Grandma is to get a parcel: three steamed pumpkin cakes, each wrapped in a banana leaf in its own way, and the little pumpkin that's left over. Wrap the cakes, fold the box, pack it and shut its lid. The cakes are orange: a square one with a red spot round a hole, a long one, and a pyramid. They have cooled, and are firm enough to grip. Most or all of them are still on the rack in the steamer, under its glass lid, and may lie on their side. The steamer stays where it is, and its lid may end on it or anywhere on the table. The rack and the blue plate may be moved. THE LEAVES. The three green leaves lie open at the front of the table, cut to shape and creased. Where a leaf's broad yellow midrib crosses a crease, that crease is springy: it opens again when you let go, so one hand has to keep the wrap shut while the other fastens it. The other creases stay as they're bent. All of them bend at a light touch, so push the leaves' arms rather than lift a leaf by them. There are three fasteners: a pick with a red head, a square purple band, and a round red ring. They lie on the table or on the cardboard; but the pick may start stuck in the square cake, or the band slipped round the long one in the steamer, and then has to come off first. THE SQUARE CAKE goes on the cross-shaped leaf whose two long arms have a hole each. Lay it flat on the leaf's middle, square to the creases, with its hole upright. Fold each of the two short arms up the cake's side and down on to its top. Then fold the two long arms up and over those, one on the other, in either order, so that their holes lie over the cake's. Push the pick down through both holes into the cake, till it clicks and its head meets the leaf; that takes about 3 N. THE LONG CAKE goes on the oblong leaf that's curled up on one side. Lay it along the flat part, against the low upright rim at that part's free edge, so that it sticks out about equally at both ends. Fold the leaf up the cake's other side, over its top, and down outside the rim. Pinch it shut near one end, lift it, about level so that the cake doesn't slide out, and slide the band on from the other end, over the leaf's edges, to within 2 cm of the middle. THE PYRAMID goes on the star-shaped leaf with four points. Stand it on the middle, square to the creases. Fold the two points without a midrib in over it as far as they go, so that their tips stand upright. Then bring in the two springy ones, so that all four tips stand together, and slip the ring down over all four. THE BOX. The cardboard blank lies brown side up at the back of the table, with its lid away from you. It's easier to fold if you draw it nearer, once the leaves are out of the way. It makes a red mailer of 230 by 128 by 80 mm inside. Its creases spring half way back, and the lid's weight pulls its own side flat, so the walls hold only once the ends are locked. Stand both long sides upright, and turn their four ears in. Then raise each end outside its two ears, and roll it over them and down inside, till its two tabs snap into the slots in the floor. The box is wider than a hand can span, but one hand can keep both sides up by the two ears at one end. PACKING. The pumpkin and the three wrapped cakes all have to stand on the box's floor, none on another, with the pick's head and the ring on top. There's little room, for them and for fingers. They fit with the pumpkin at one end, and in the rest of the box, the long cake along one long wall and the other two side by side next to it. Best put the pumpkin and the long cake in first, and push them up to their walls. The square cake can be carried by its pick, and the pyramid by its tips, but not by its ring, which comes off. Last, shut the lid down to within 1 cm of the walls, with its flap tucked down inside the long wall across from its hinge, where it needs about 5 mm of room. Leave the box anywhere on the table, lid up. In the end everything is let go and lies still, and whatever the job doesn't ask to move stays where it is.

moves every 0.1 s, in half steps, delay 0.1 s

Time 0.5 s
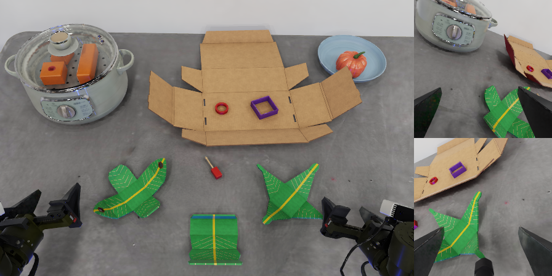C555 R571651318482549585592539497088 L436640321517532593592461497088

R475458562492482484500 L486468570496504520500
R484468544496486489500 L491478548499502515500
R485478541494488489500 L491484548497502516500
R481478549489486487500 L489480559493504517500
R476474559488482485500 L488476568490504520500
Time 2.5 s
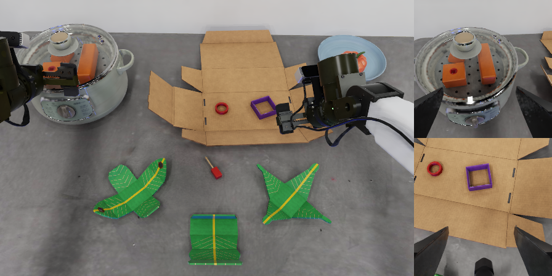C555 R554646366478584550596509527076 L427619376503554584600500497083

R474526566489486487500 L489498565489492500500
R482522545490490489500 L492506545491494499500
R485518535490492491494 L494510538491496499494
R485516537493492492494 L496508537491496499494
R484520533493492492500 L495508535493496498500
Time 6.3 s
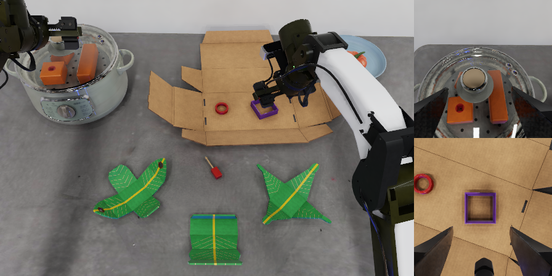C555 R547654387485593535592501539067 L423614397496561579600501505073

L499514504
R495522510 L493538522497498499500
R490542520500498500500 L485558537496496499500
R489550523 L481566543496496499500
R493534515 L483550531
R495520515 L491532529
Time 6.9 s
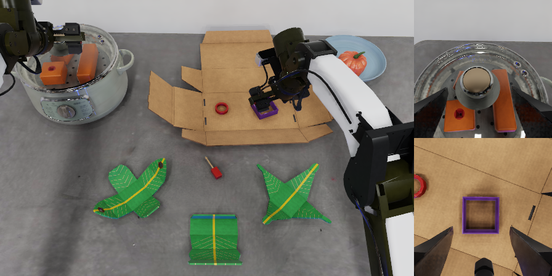C555 R545661390485593534592500540067 L421623402495563578600501506073

R495518515 L494528532
R495522510 L498532530
R496520508 L498534524
R496508506 L497524516
R498510505 L499516509
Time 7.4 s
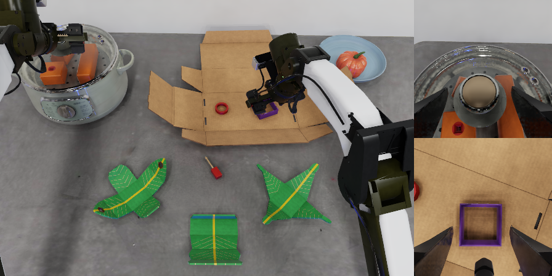C555 R544666392485593534592500540067 L420626407494562578600501506073

R498510505 L499514504
R498514507 L498516505
R496516508 L498516505
R496514508 L498514505
R498510505 L499514504
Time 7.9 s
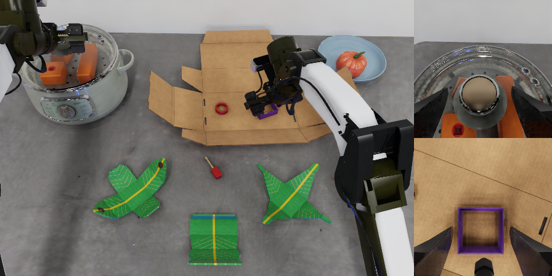C555 R544669393485593534591500540067 L420627408494562578600501506073

R499504503501500502460 L499514504497498499460
R499500503501500502460 L499514504497498499460
R500500500500500500460 L499518504497500499460
R500500500500500500460 L499520503497500499460
R500500500500500500460 L499520503497500499460
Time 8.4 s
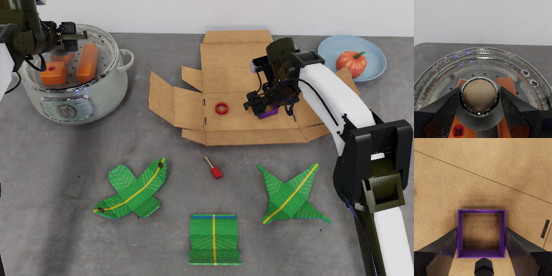C555 R544670394485592535591500540053 L420626408494561579600501507046

L499520503497500499460
L499520503
L499520503
L499520503
L499520503
L499520503
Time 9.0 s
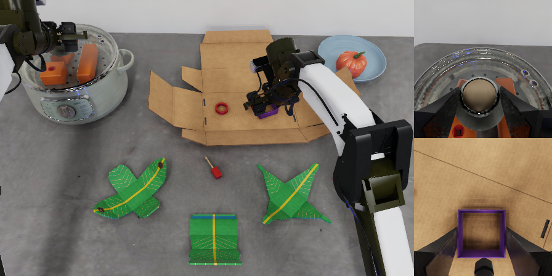C555 R544670394485592535591500540053 L420626408494561579600501507046

L499518503
L498518501
L498518501
L498518501
L498518501
L498518501
L499518498
L499518498
L499518498
L500518500
L500518500
L499516498
L499518498
L499518498
L499516498
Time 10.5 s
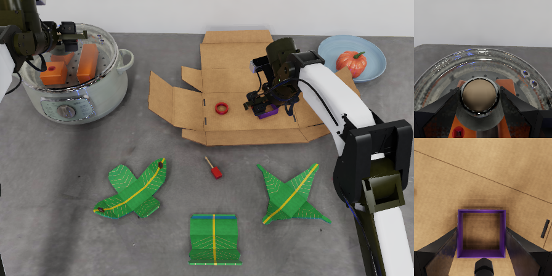C555 R544670394485592535591500540053 L420626408494560580600501507046

L499516498
L499518498
L499518498
L499518498
L499518498
R503472490 L499494498
R505444479 L499472498
R517414458 L499446498
R528396446 L499420496
R540420444503490501490 L485420476
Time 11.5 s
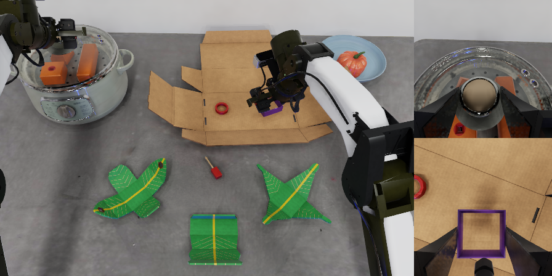C555 R546657387485593535591500540053 L420623407494567574600501507046

R549452445500480500490 L470426457511500502490
R538476457500480500490 L467432461513500502490
R536486462501476502490 L465434461520498502490
R537488460503472501490 L465440455520496504490
R545488459503470501490 L466444451520496504490
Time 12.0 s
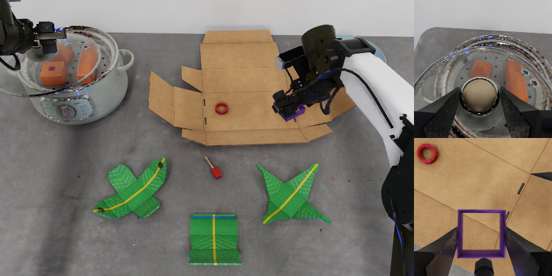C555 R555651377480593531585501552053 L413621395493570571599500510046

R527488476503480501490 L478440478522498503490
R524490472503480503490 L476444479521494505490
R531494462503474501490 L472446468521492505490
R544490455503470501490 L459448451520486504490
R529488473503480501490 L466442476523490505490
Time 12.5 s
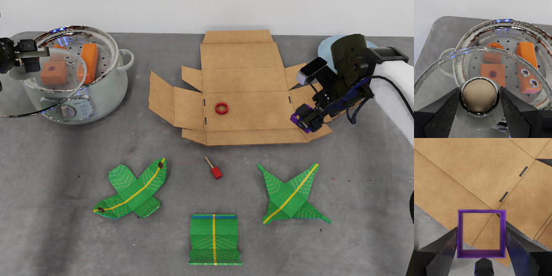C555 R565651369475593527574500567053 L407622382489570570599500515046

R523492469501478504490 L467444480521490505490
R530494460501474504490 L468448469521488505490
R544492451501472502490 L462452452518486504490
R527490469501480502490 L471446476521490505490
R519494468501478504490 L469446479521490505490
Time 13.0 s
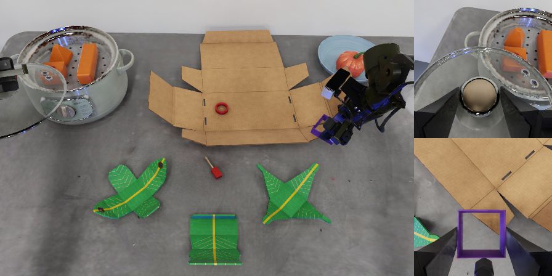C555 R574650361471593523562500578053 L398622369481570569597501526046

R527500461501474504490 L465450468521488505490
R539500455501472502490 L459452451519486506490
R523496469501480502490 L468448475520490508490
R517512469501482504490 L467456478520488508490
R523530462502480506490 L466466469519488506490
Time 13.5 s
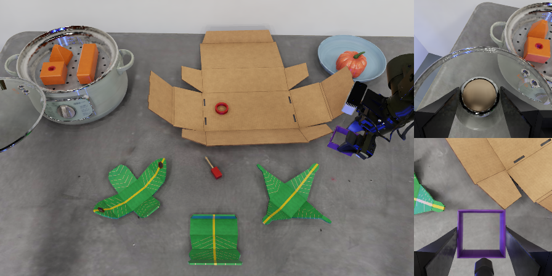C555 R581652354468593518548500587053 L391622358474569567594502535046

R534540458501480504490 L459472455517484507490
R531546466503480503490 L460486465518486509490
R520550472503482503490 L467500480520490510490
R517556475503484503490 L472512486520494508490
R509544484501490504490 L478516497520498508490
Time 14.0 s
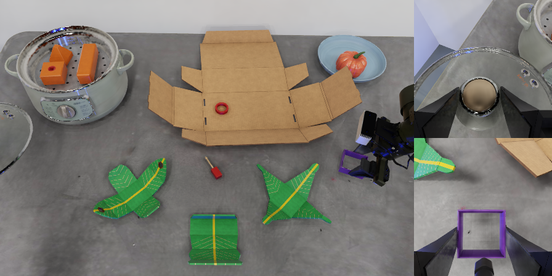C555 R589664346466593513536501593053 L384632346467570563589502545046

R500530494502494506490 L482514508520500510490
R495522498502498506490 L484516516521500512490
R495514498 L486492522520500510490
R494504496 L483494519520500510490
R494498496 L481504519521500512490
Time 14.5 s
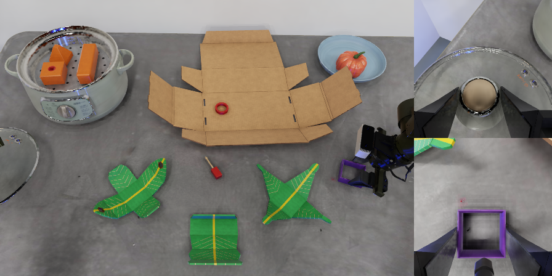C555 R590671345465593513533500594053 L383647342466570563588501547046

R494498494 L483518517518500510490
R494498494 L485500518516500509490
R494500494499500504514 L485486522518500510490
R494500494499500504514 L485488524518500510490
R494498494499500504512 L486494522516500509490
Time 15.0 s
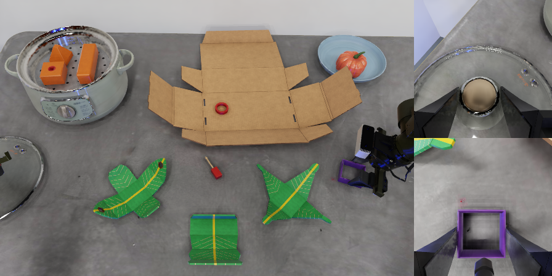C555 R590671345465593513533500594059 L381657341464568564588500548046

R494494496496500495500 L491498516513500508490
R496492495494500489500 L493500511510500505490
R496492495493500486500 L495502510508502504490
R500490494493502487500 L498508505
R500490494494502489500 L501510502
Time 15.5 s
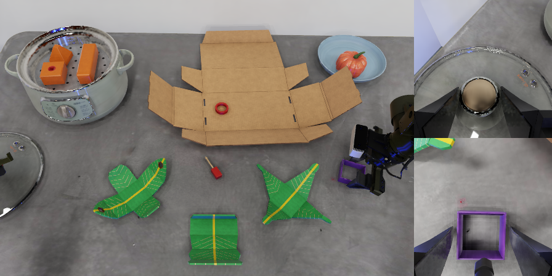C555 R590671345472595510532500595066 L380659343462562569588501548046

R500486494491504480500 L502510499
R500484494488504470500 L502508499
R499484492486502465500 L503508497497500499528
R503486490486504465500 L505510496496500499528
R504492488490504478500 L505508496496500499523
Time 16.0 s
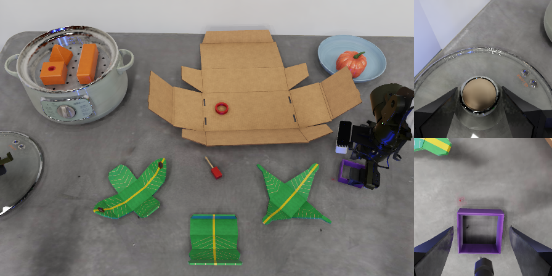C555 R590668345493600503531499595066 L380660344462561569588500548058

R504498488493504492500 L501494502500502500505
R503498490 L499492503
R500498494 L499492503
R500498494 L501492504
R500498494 L499492504
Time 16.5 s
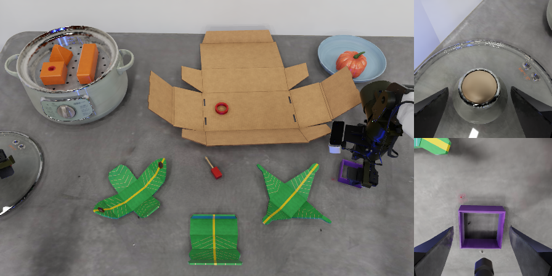C555 R591668345501600500532499595066 L380661343462563568588500548072

R500498494 L501494504
R500498494 L501494502
R500498494 L501494502
R500500494 L501496502
R500498494 L501496502
R498500494 L501496502
R498500494 L501496504
R499500496 L501496504
R499498496 L501496502
R499498496 L501496502
R499500496 L501496502
R499500496 L501496504
R499498496 L501494504
R499498496 L501496502
R499500496 L501496502
R499500496 L501496502
R499498496 L501496504
R499498496 L501494504
R499500496 L501496502
R499510498 L504468494
R501520497 L509438488
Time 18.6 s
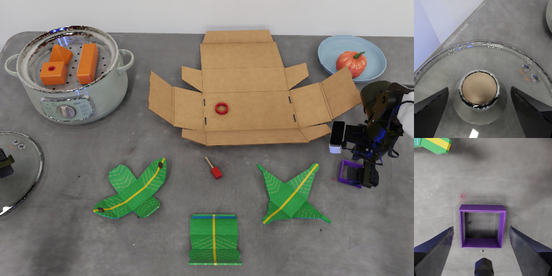C555 R591668345501600500532500595066 L380660343462563568588500548072

R501520497 L509438488
R501512496 L516446497
R499504498 L525446504495504498500
R499502496 L524446509
R499502496501502502460 L528454520496504499500
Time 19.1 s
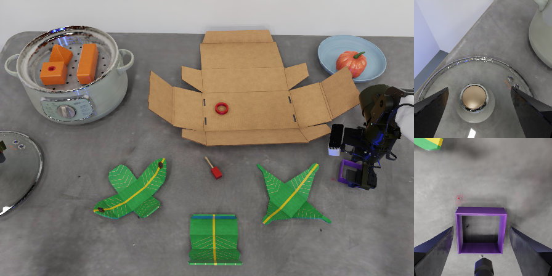C555 R591670345501600500533500595066 L383645343464562570589501546072

R499500496501502502460 L535458532495506498500
R499500496499502503460 L539452539495508498500
R498498494498502501460 L539456539495508498500
R498496494498502501460 L540460541492506496500
R498496494 L540462541492506496500
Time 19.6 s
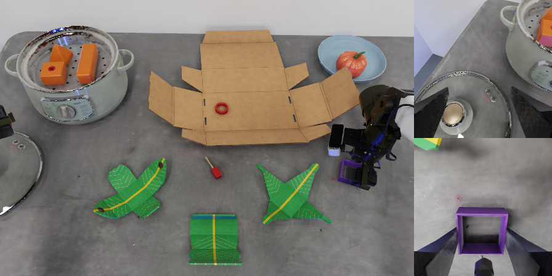C555 R591671345501600500533500594053 L392633352469564570592501540072

R499496496 L543468544495508498500
R497496499 L546476547495508498500
R497498497 L547480549495508498500
R497498497 L548488551495510498496
R497498497 L548496553496510499500
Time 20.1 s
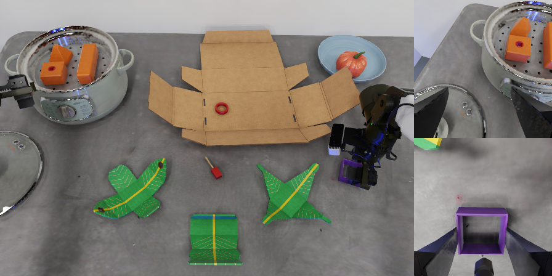C555 R591670345501600500533500594053 L403626364476567570595500532071

R497498497 L548502553496510499500
R499498496 L548506553496510499495
R499500496 L546510554496510499495
R497500497 L548512553496510499500
L548512553496512499500
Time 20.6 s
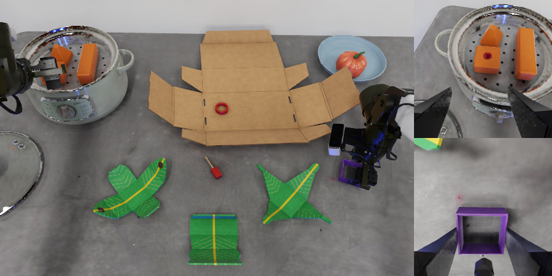C555 R591670345501600499533500594053 L416628379484570569598500522064

L549512555498512501500
L545512550498510501500
L530510532497506499500
L524506526497506499493
L522506526498506501493
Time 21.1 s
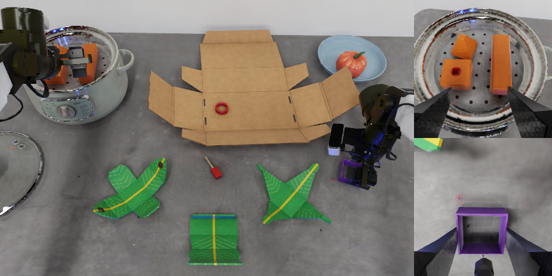C555 R591670345501600499533500594053 L424630389489571569599500516062

L526508527498506501500
L524510521498506501500
L519506517
L513504514498504501500
L513504512
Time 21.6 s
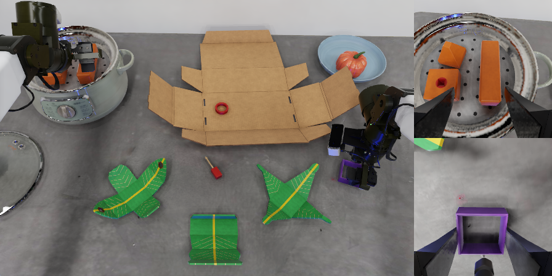C555 R591670344501600499534501594053 L428631394491572569599500513057

L512506511
L515506512497504499500
L512506511
L508504506
L505504502
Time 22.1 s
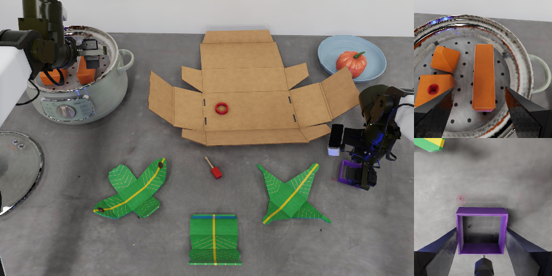C555 R591670344500600499534501594053 L430632397492572569599500511057

L505502502
L505502502
L504504501
L504504501
L504502501
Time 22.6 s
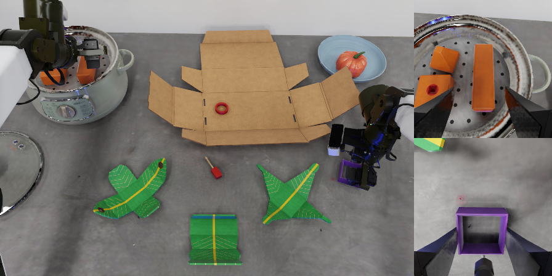C555 R591670344500600499534501594053 L430632397492572569599500511057

L505500502
L505500502
L504502501
L504504501
L504502501
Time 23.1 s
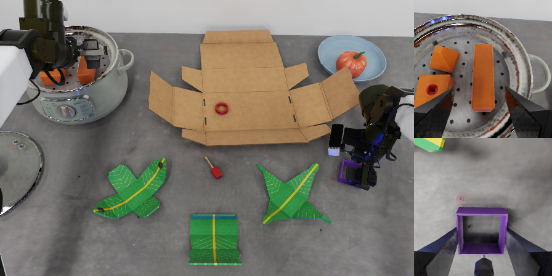C555 R591670344500600499534501594053 L430632397492573568599500511057

L503500503
L503500503
L505500502
L504502501
L504502501
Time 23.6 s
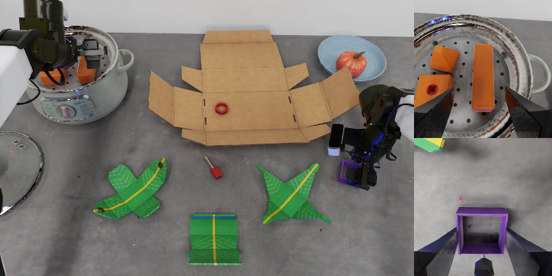C555 R591670344500600499534501594053 L431632397492572568599500511057

L505502502
L505500502
L504500501
L504502501
L503502501
L503502501
L503502501
L503502501
L503500503
L503500503
L504502501
L504504501
L503502501
hold
L503500503
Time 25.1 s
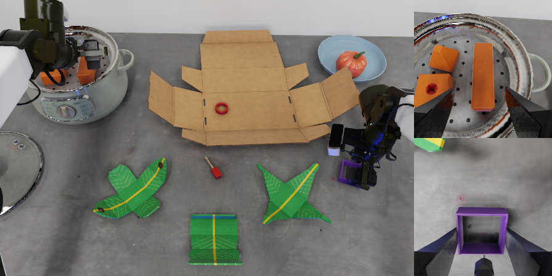C555 R591670344500600499534501594053 L431632397492573568599500511057

L504516518
L505530532500504500500
L506538534
L504530528
L502516525503504501500
L501512521
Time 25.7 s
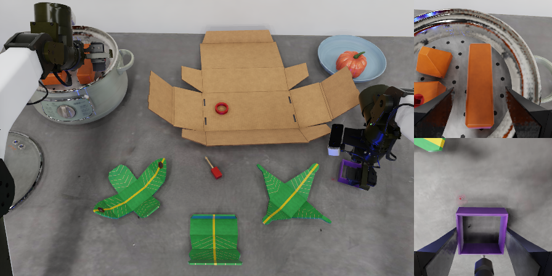C555 R591670344500600499534501594053 L431638402494573568600500509057

L500512517
L499512515
L501512515
L501512515
L501512515
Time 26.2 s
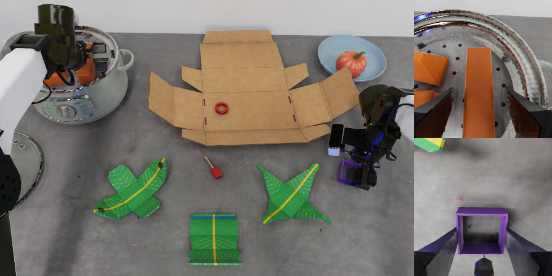C555 R591670344500600499534501594053 L431641405494573568600500509057

L500510513
L500506506502500499460
L499502504502500499460
L499500504500500500460
L501498504501500502468
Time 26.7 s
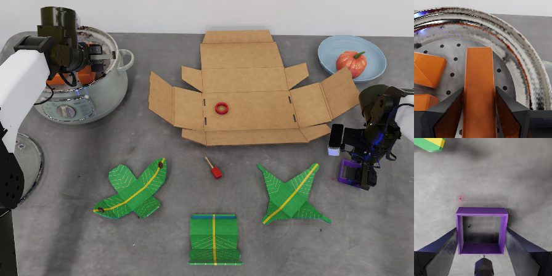C555 R591670344500600499534501594053 L431643407494573568600500509034

L501498504503500501468
L501498504502500499468
L503498503
hold
hold
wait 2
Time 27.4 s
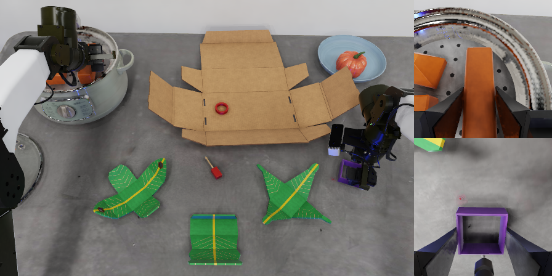C555 R591670344500600499534501594053 L431643407494573568600500509034

L501474502
L500450500
L507418491503504501490
L514404485501506502490
L531438462500518500490
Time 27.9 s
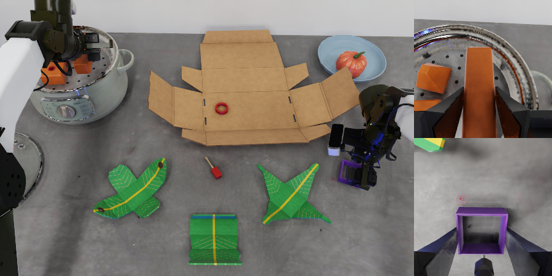C555 R591670344500600499534501594053 L431633407494572569600500508034

L547476446500528500490
L550498449500528500490
L553488456504528501490
L554480454506530500490
L551480452506530500490
